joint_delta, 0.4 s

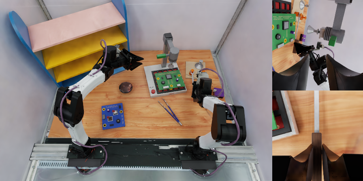R joints -6 85 36 9 0 0, 363 -340 53, 75 -7 -65, -9 -100 0, 16. L joints -22 102 80 2 28 -81, 442 6 268, 59 -74 -31, 20 -24 95, 31. Camera -180 -12 966, 52 4 -85, 2 -100 -4

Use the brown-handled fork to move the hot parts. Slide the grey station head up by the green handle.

R500479481498501501484 L500500500500500500499
